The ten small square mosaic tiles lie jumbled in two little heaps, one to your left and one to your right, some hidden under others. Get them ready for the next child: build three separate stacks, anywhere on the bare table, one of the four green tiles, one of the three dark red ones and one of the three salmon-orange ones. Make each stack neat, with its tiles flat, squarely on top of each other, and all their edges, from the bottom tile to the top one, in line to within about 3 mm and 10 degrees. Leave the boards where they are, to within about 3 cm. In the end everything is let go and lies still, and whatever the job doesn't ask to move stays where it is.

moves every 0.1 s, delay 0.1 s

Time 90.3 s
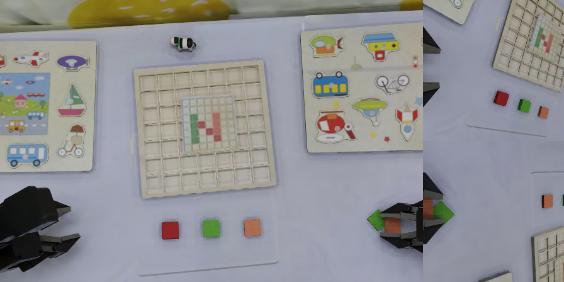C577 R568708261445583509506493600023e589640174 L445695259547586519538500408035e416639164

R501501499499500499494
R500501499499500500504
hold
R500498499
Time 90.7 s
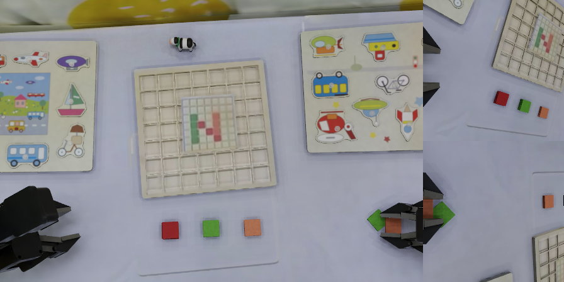C577 R568708261446584509506493600023e589640174 L445695259547586519538500408035e416639164

R500495499
R498489500
R495486500
R480487500500499499500
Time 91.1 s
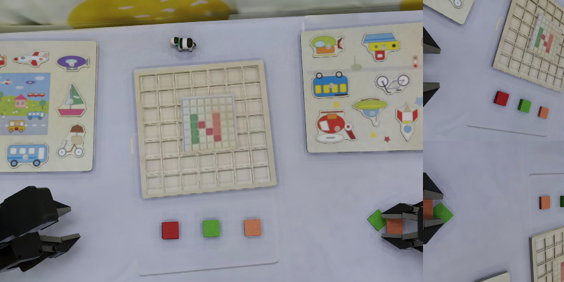C577 R568705260446584508505494600023e589640173 L445695259547586519538500408035e416639164

R466490500499498498500e497500497
R447493500498496498500e494504501
R438496498498495497500
R430495500498495499500
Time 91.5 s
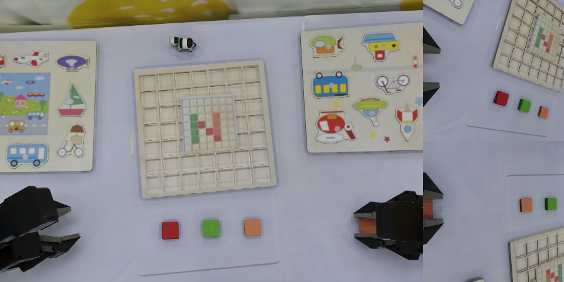C577 R553703260450586504502496600023e586641173 L445695259547586519538500408035e416639164

R430496501498495499500
R439496501499496499500e492513519
R448496501499496500500e499510521
R468498500500496499500
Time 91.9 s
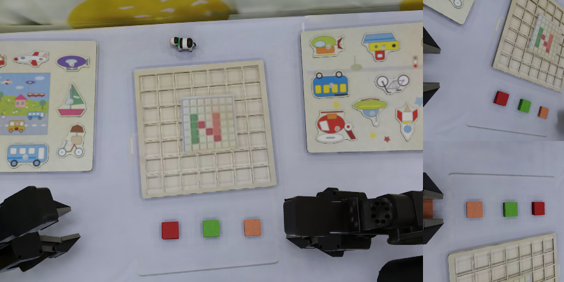C577 R530702260452588499498500600023e579646177 L445695259547586519538500408035e416639164

R479498501
R491500500
R497500500e507500506
Re508500506
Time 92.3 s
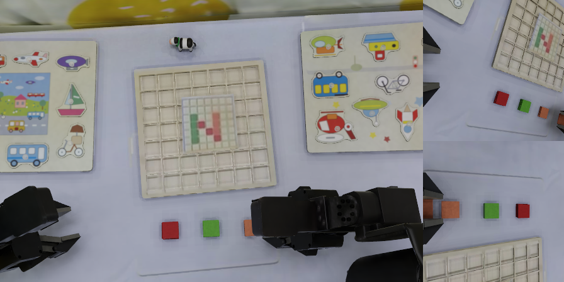C577 R521702260453588498495500600023e578648181 L445695259547586519538500408035e416639164

hold
R499498501
R499498501
R499499501500500500490
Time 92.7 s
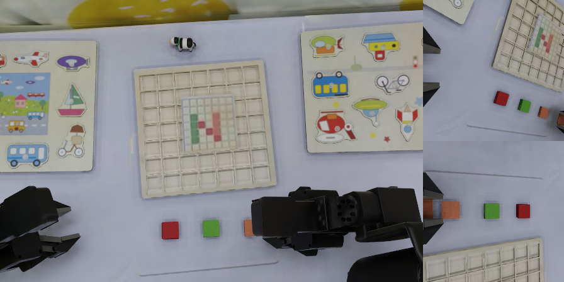C577 R521702260453588498495500600023e580648182 L445695259547586519538500408035e416639164

R500500501500500500504
hold
hold
R500500500500500500490
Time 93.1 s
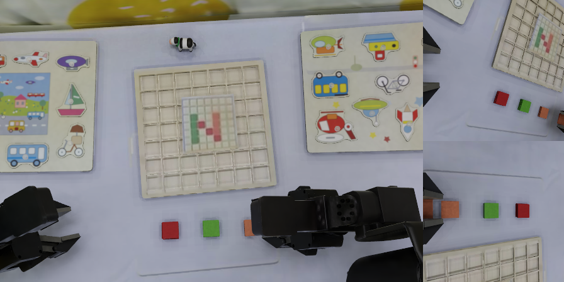C577 R521701260453588498495500600023e579648182 L445695259547586519538500408035e416639164

R491502500
R482503500498500500504
R478505499
R480507500e500505513
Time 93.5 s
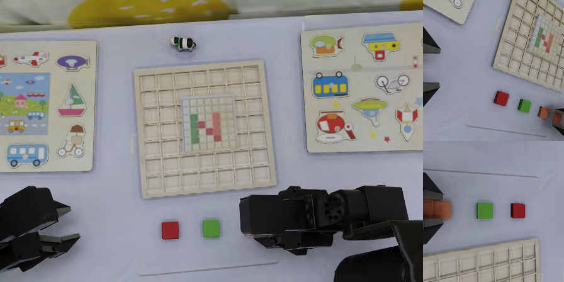C577 R517703260453588497495501600023e577649184 L445695259547586519538500408035e416639164

R487508499499501500500e507502513
R494508499
R498505500
R499503500
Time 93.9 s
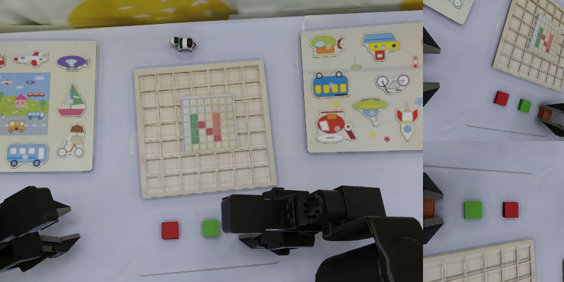C577 R512705260453588496496502600023e578650187 L445695259547586519538500408035e416639164

hold
R499501500e508499507
R499501500e510499508
hold
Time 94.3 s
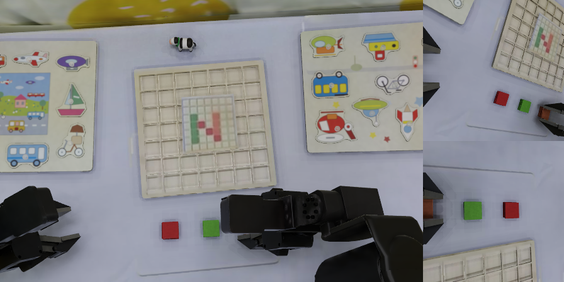C577 R512706259453588496496503600023e579650188 L445695259547586519538500408035e416639164

hold
hold
hold
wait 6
R500500500500500500514
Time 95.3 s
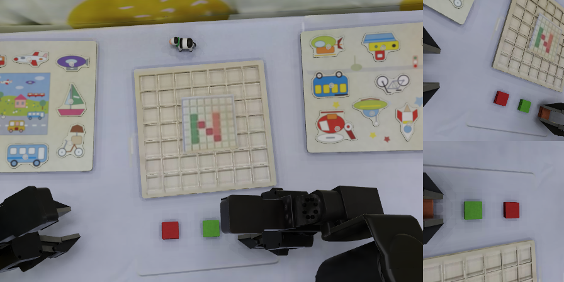C577 R512706259453588496496502600023e580650189 L445695259547586519538500408035e416639164

R500500500500500500512
R500500500500500500508
R500499500
R500497501
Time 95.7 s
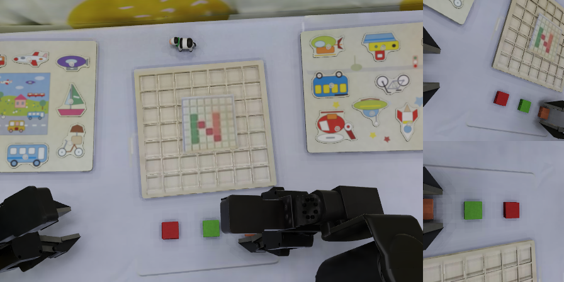C577 R512706260453588496496502600034e580650189 L445695259547586519538500408035e416639164

R500496500e505500505
R503493500e507498503
R505490500500501500500
R519491500500509500500
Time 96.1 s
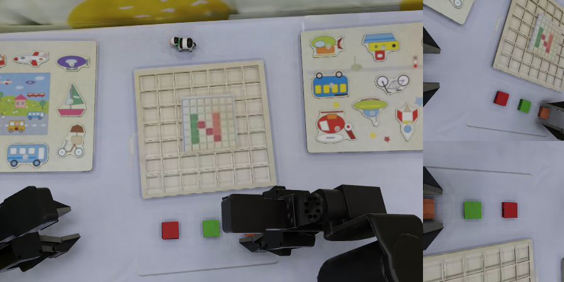C577 R512704260453588496496502600034e582649189 L445695259547586519538500408035e416639164

R532493499501515500500
R547497498500521500500
R557499497500526500500
R563501496500528500500
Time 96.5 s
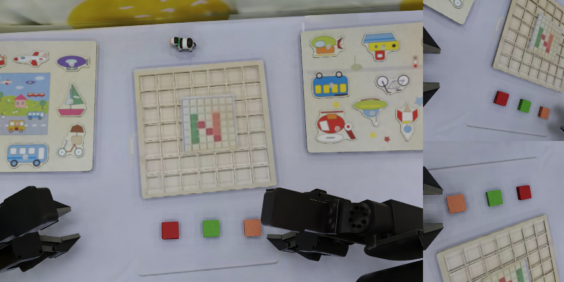C577 R527701261453588510521501598034e584645178 L445695259547586519538500408035e416639164

R563502495500528500500
R564502496500528500500
R563501496500528500500
R555502496500524500500e494485480
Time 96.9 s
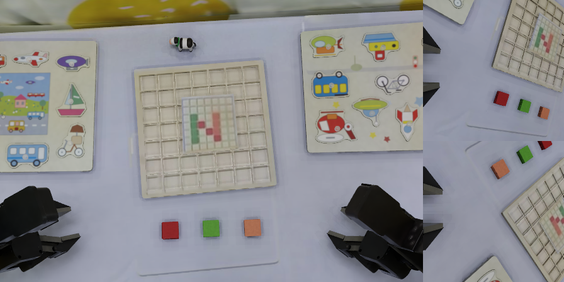C577 R551701260459587529558500582034e580636163 L445695259547586519538500408035e416639164

R545502496500520500500e501488487
R532501497500512499500
R519500498500507499500
R509501498500504499500e506496499
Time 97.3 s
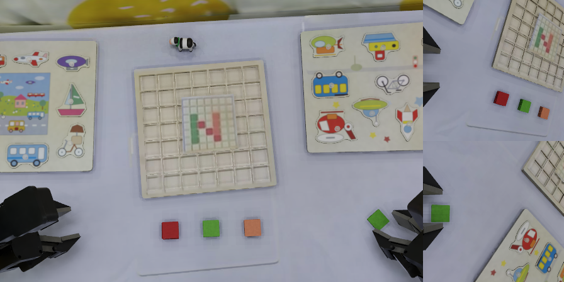C577 R567701260467586538575500566034e578632157 L445695259547586519538500408035e416639164

R503501498e508496500
R501500498
hold
hold
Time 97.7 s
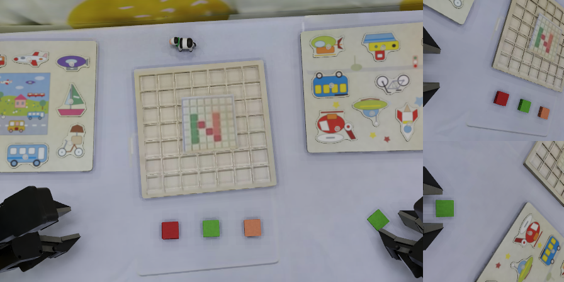C577 R569701259469586539577499564034e580632158 L445695259547586519538500408035e416639164

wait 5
R495503505
R491505510
R489508514e511509515
R490511513e513508516
R494512508
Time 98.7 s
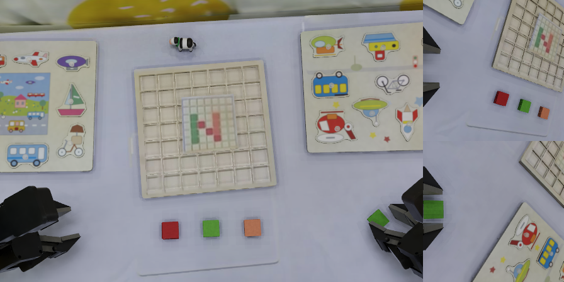C577 R565704263469587539577499563034e582634161 L445695259547586519538500408035e416639164

R497512504
R499509502
R499506502e508500504
R499504502e510498504
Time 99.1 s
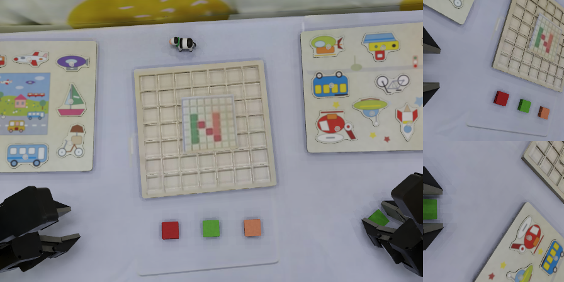C577 R564708264468587539577500563034e583635163 L445695259547586519538500408035e416639164

R501502500
R500501500500500500482
R500501500500500500482
R500501500500500500488
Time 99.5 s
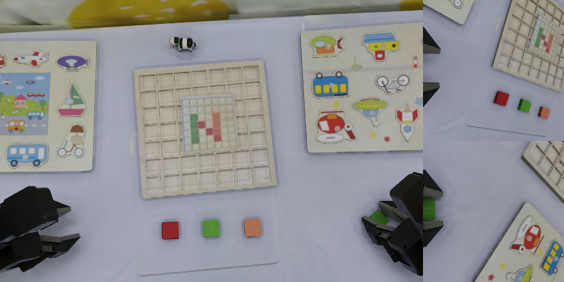C577 R564708264468586539577500564026e585635164 L445695259547586519538500408035e416639164

R500501500500500500494
R500501500500500500494
R500501500500500500494
R501498500500500500504
R501495500
R498488500500499500500
R495483500500497500500
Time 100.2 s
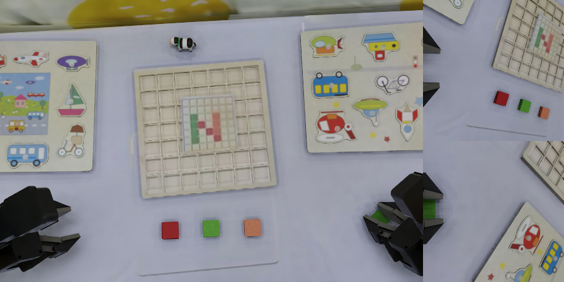C577 R564707264468586539577500564023e586634164 L445695259547586519538500408035e416639164

R481485499500491500500e516497507
R467488498500485500500
R450492497500478500500
R439495497501474500500
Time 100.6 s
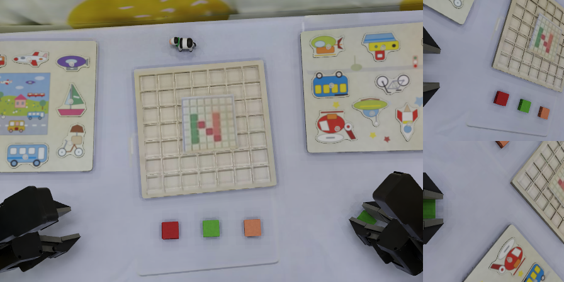C577 R554702263463587532566500575023e592634168 L445695259547586519538500408035e416639164

R434496496501472501500
R435497496500471501500
R437498497501471500500
R436498498501472500500e489524552
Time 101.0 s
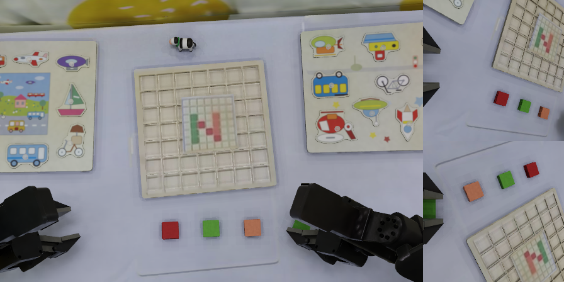C577 R529701261453587515531501595023e599639185 L445695259547586519538500408035e416639164

R445498498501476501500e483521544
R452498500501480501500
R470499501501487500500
R480497502501492501500
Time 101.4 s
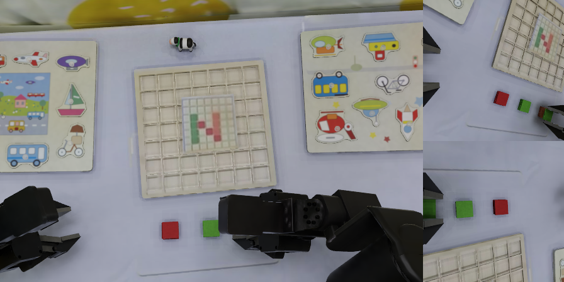C577 R510702259450587500501501600023e595646202 L445695259547586519538500408035e416639164

R492498501501497500500
R497499502
hold
R498499501
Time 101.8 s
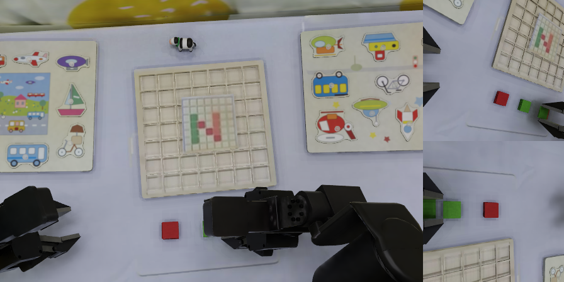C577 R505701259450587497495500600023e592648206 L445695259547586519538500408035e416639164

R499499501
R499499501
R499499501
R499499501
R499499501
R499499501
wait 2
R491500500
R483502500
R480505498
R482507498
R489508499
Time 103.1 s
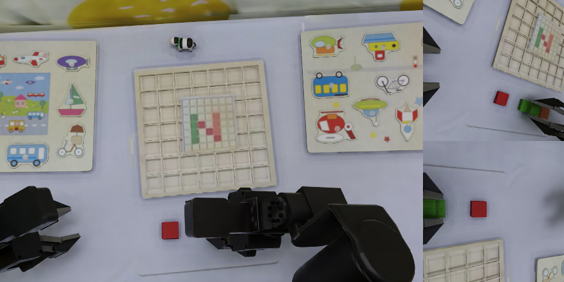C577 R499702259450587498495500600023e588650207 L445695259547586519538500408035e416639164

R495508500
R498505500
R499502499
R500501500
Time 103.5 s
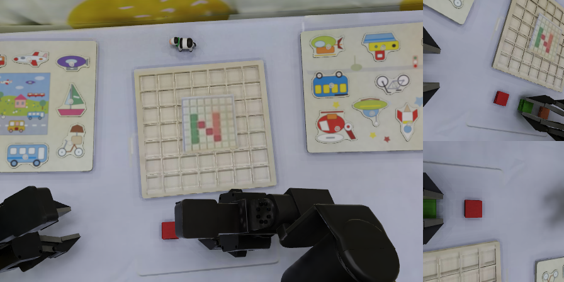C577 R496705259450587498495500600023e586651207 L445695259547586519538500408035e416639164

R500502499
R500502500
hold
hold
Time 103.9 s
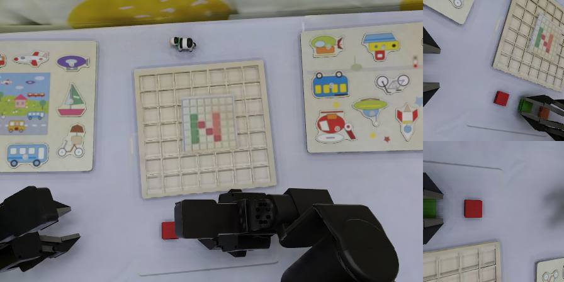C577 R496705259450587498495499600023e586651207 L445695259547586519538500408035e416639164

hold
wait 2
R500500500499500500514
R500500499499500500512
R501500500500500500508
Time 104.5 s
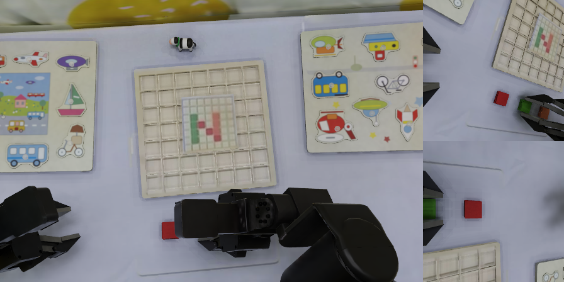C577 R496705259450587497495500600030e586651207 L445695259547586519538500408035e416639164

R501499500
R501494500
R501489499
R502481500
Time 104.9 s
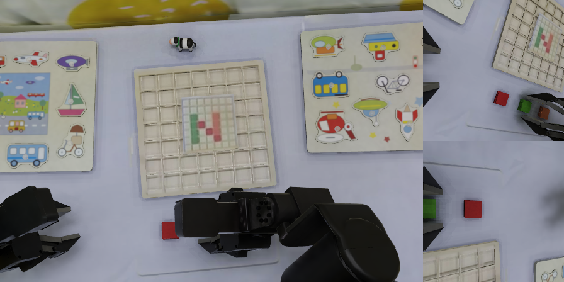C577 R496704259450587497495500600034e586651208 L445695259547586519538500408035e416639164

R504474500
R514475501501502500500
R523480501501503500500
R536489500500504500500
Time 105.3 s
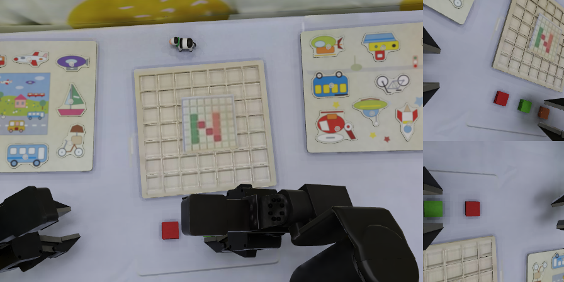C577 R500695260450587499497500600034e589649208 L445695259547586519538500408035e416639164

R543495500500505500500
R541499500500505499500
R535500499499504499500
R523500499e510490482
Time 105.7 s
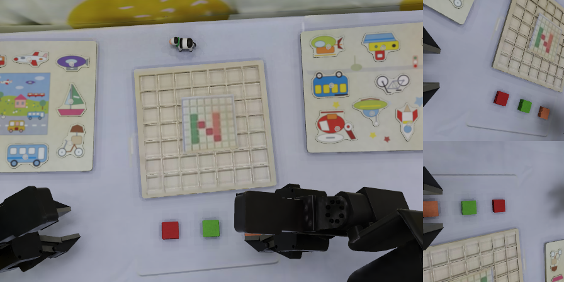C577 R515692260450586501503500600034e599643201 L445695259547586519538500408035e416639164

R515500500e505494487
R506500499
R502500499
hold
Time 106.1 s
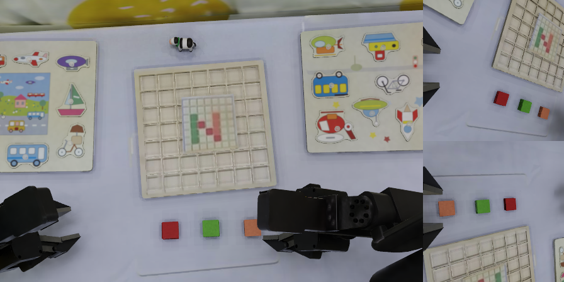C577 R520693260450587502504500600034e602641197 L445695259547586519538500408035e416639164

hold
hold
hold
hold
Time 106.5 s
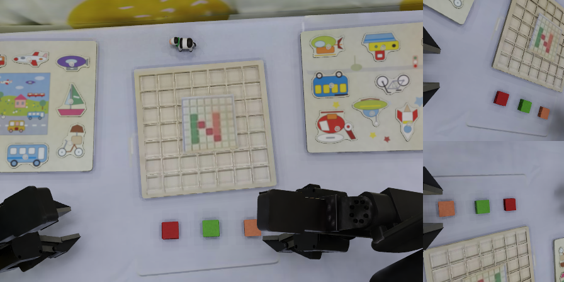C577 R520692260450587502504500600034e602641197 L445695259547586519538500408035e416639164

hold
hold
hold
hold
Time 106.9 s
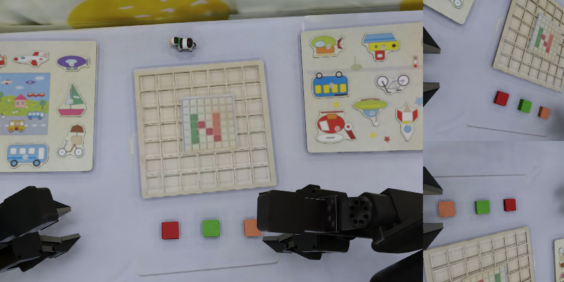C577 R520692260450587502504500600034e602641197 L445695259547586519538500408035e416639164

hold
hold
hold
hold
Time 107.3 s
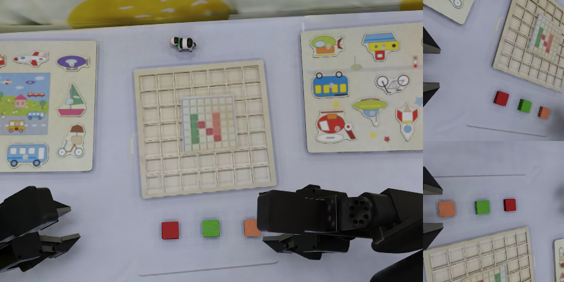C577 R520692260450587502504500600034e602641197 L445695259547586519538500408035e416639164

done
